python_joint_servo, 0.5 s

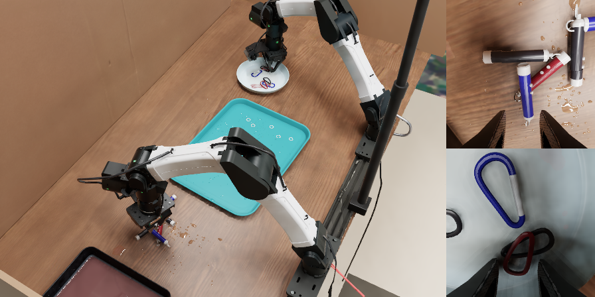R joints -20 138 111 -64 0 -67, 431 -410 18, -1 0 -100, 73 -68 -1, 34. L joints 16 122 98 -64 -1 36, 397 365 68, 1 1 -100, -34 -94 -2, 28. Camera -74 849 1120, 32 -57 -76, -87 -49 0
right.servo_j([-0.357, 2.406, 1.937, -1.116, -0.007, -1.176])
right.gripper.move(0.034)
left.servo_j([0.283, 2.138, 1.707, -1.122, -0.017, 0.625])
left.gripper.move(0.028)

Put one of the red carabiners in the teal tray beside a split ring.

right.servo_j([-0.357, 2.407, 1.931, -1.113, -0.005, -1.176])
left.servo_j([0.284, 2.144, 1.659, -1.104, -0.004, 0.500])
